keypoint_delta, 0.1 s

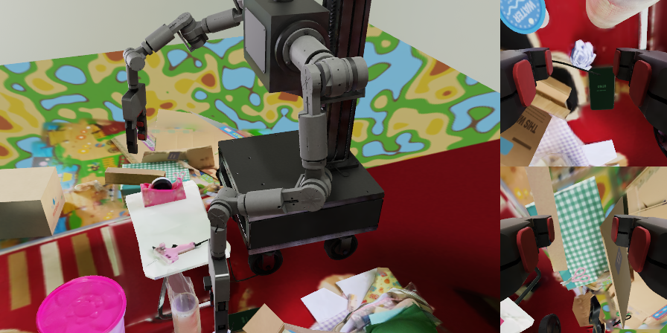R -540 1163 1893, -7 100 2, 17 0 98, 106. L -109 1307 1005, -4 100 -1, -14 0 99, 106. Base. Camera 1435, 0 56 83, 100 0 0

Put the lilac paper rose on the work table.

R500500500500500505499500496 L500532497500500500498500500 B500500500
